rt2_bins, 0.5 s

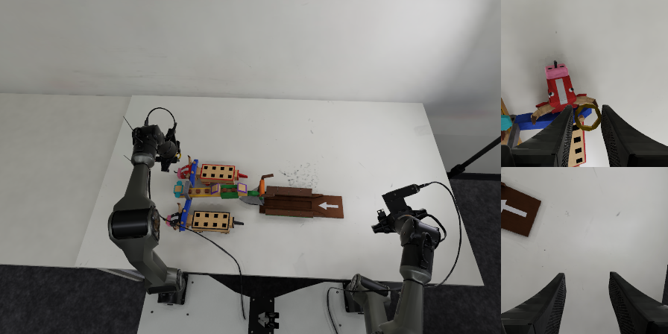R 204 -373 198, 49 -19 -85, 27 -89 36, 41. L 412 327 167, 31 -7 -95, 95 -8 31, 26. Camera -81 34 996, 48 3 -88, 4 -100 -1

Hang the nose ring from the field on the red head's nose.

0 128 128 128 128 128 128 149 123 144 93 120 150 142 200
